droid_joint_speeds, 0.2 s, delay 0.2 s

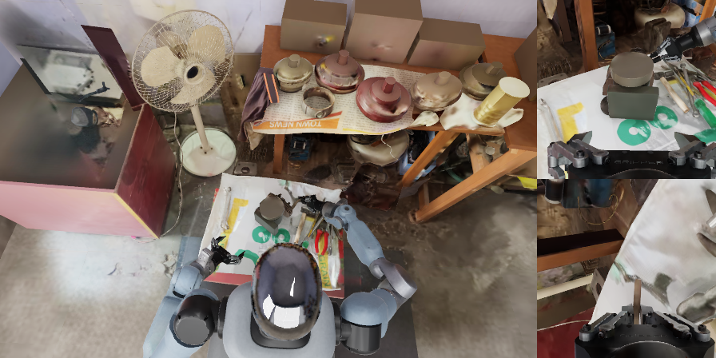R joints -28 55 -18 68 140 -23 20, 620 -110 67, 55 61 -57, -52 -29 -80, 10. L joints 103 -60 -44 -137 -15 35 25, 320 171 216, 66 -45 -61, -56 -83 0, 103. Camera -87 40 1472, 50 1 -87, 5 -100 2

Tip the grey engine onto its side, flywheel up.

[0.00, 0.05, 0.02, -0.07, 0.06, 0.04, 0.04, 1.00, 0.00, 0.00, 0.00, 0.00, 0.01, 0.00, 0.01, 0.00]
